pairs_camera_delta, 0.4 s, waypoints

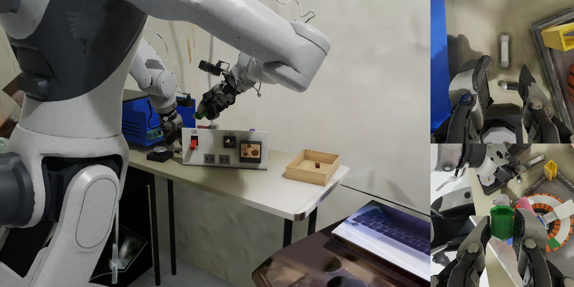R -38 -97 1170, -66 52 54, 70 16 70, 25. L -127 -8 1299, 20 72 67, 86 20 -47, 28. Camera 445, 0 -95 -32

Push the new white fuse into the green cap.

R: position x=+0 y=+0 z=+0 grip=-25 | L: position x=+3 y=+17 z=+16 rotation rx=+0.7 ry=+0.3 rz=+0.6 grip=-1
